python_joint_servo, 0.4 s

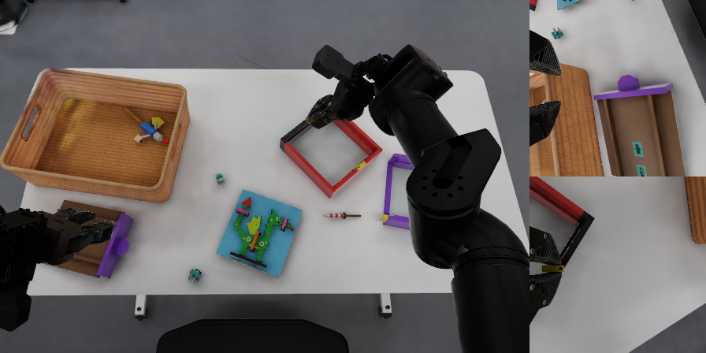R joints -77 -9 109 -16 -54 7 56, 642 -126 65, 17 47 -87, 95 -31 2, 8. L joints -61 97 -76 -138 -77 -38 -29, 347 297 161, 47 -16 -87, 34 94 0, 31. Camera 146 -6 872, 39 -1 -92, 2 -100 2
right.servo_j([-1.350, -0.156, 1.906, -0.286, -0.943, 0.129, 0.983])
right.gripper.move(0.008)
left.servo_j([-1.066, 1.685, -1.332, -2.413, -1.337, -0.670, -0.513])
left.gripper.move(0.031)

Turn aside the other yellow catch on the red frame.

right.servo_j([-1.352, -0.157, 1.907, -0.292, -0.944, 0.130, 0.981])
right.gripper.move(0.000)
